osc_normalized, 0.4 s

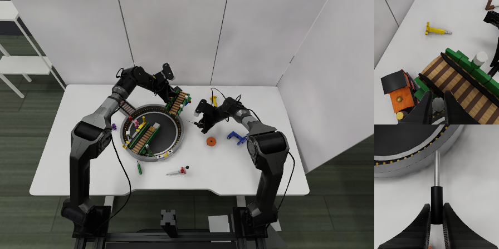R 400 -116 82, 13 49 -86, 92 -39 -8, 11. L 484 11 202, 26 -61 -75, -93 -37 -3, 11. Camera -106 -36 939, 51 -2 -86, 1 -100 3

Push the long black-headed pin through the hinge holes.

[0.000, 0.000, 0.000, 0.000, 0.000, 0.000, 1.00, -0.130, 0.268, 0.155, -0.006, -0.079, -0.060, 1.00]
